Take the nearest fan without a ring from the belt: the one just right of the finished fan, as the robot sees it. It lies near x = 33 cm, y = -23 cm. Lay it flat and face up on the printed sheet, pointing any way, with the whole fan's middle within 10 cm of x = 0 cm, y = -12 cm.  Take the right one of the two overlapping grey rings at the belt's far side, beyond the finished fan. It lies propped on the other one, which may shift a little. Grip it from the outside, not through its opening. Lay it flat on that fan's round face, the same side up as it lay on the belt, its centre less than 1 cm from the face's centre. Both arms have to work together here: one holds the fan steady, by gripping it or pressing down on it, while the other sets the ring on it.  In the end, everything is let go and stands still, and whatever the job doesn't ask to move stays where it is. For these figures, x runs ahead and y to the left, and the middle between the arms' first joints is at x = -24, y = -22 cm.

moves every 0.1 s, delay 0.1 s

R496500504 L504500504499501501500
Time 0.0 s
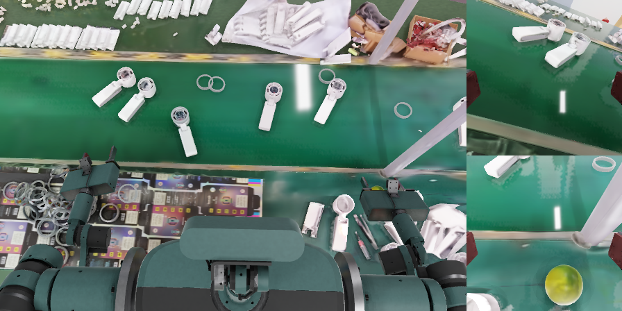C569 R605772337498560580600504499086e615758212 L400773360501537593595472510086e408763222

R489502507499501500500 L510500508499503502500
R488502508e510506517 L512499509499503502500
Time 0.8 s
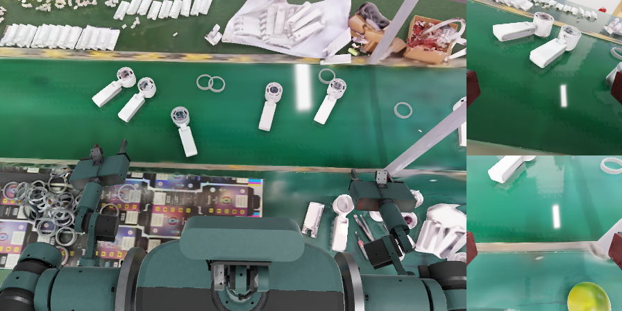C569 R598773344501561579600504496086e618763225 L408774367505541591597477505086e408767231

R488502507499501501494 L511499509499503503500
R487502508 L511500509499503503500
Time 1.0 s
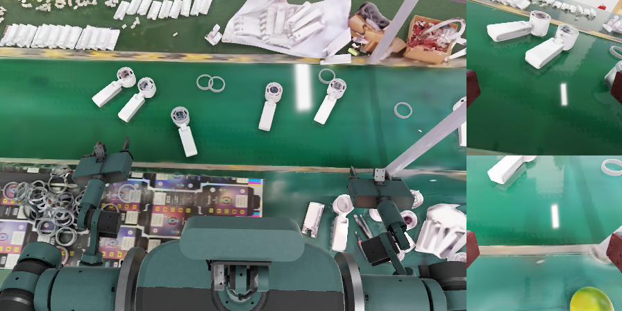C569 R597773345502562579600503495082e619764228 L410774369505542591598478504086e409768234

R487502508499500500500e496506518 L512500509499503502500
R487502508e496506519 L512499509499503502500
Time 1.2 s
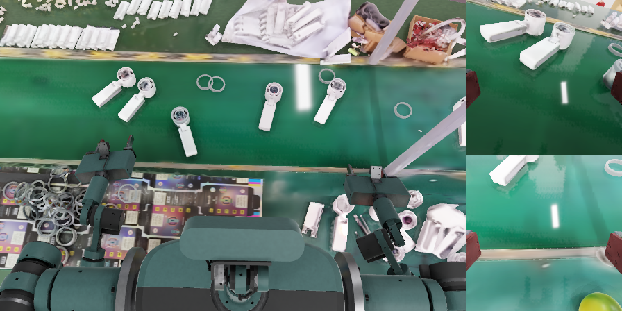C569 R595773347502562578600503495081e617765231 L412774371506543590598480503086e409769237

R487501509499501500500 L511499509499503503500
R487502508 L511500509499503503500
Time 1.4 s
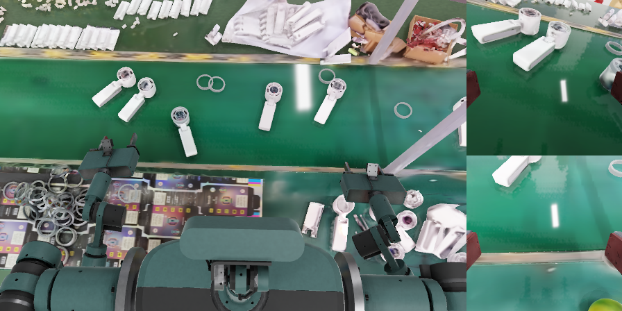C569 R593773349503563578600502494081e616766235 L414774373508544590598481501086e409770240

R487502507 L510500508499503503500
R488502507499500501500 L510499508499503503495
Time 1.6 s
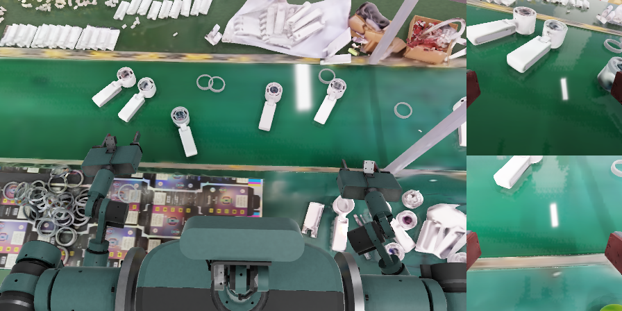C569 R591773351504563578600502493081e614767238 L416774375508545589598483499086e409770242

R487501507498501501500 L511499509499502502495
R487501508 L512499509499502502500
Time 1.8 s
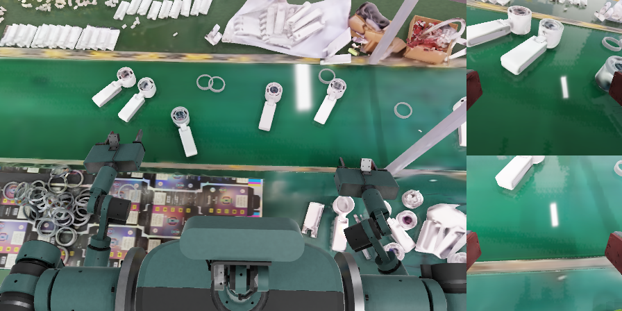C569 R590773352504564577600503492081e612768240 L419774377509546588599484498083e410771245

R487501508 L511499509499503503500
R487502508499501500500 L511500509499503503500
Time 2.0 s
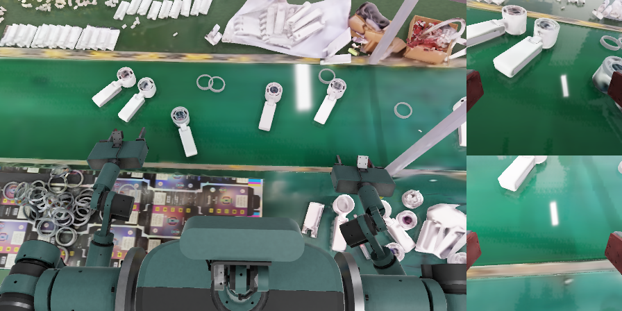C569 R588773354505564577600503492081e609768243 L421775379510547588599485497082e410771248

R486502508 L511500509499503503500
R486501508 L511499509499503503500
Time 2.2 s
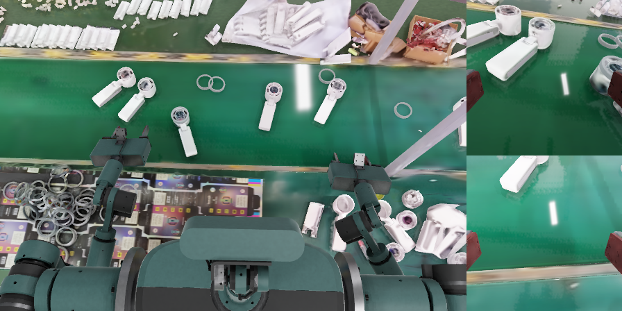C569 R586774356506565576599502490081e607769246 L423775381511548587599487495082e411771251

R488501507499500500500 L510499508499503502500
R488501507499501500493 L510500508499503502500
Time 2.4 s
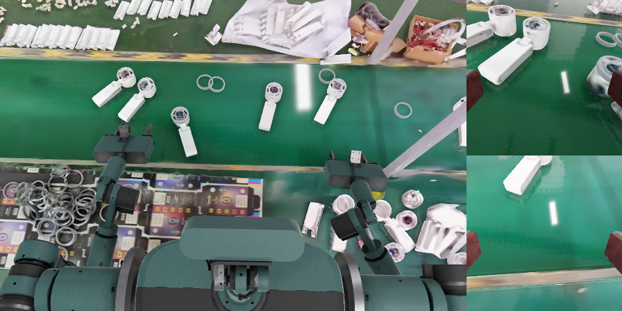C569 R584774358506565576599502490081e605769248 L425775383511549587599489493082e411771254

R487501508499501501493 L511500509499503503500
R486502508 L511499509499503503500
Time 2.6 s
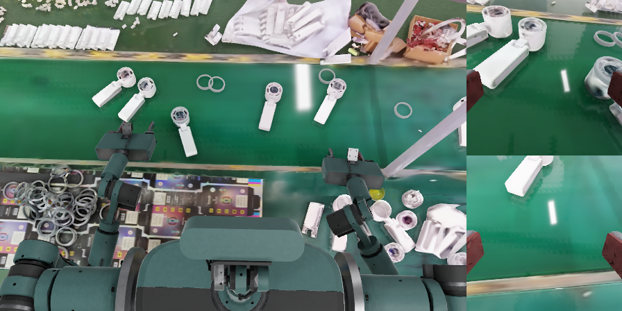C569 R582774359507565575599502489077e603770251 L427775384512550586599490492082e411772257

R486502508499500500500 L511499509499502503500
R486501507 L511500509499502502500
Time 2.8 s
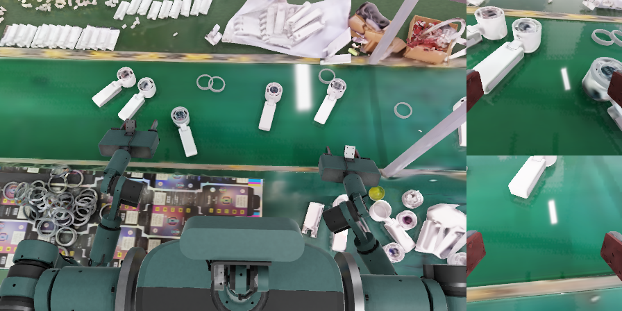C569 R580774361508566575599502488075e601770253 L429775386513551585599492490082e411772260

R487501508499501500500 L511500509499503502500
R487501508 L511499509499503503500
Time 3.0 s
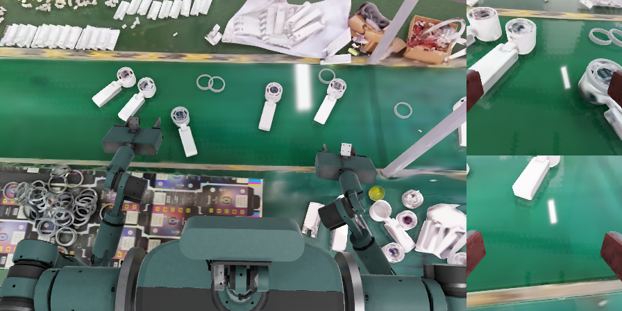C569 R578774363508566575599502487075e599770256 L432775388513552584599493489082e412771263

R487501507 L510500508499503503500
R487501507499500501500 L510500508499503503500
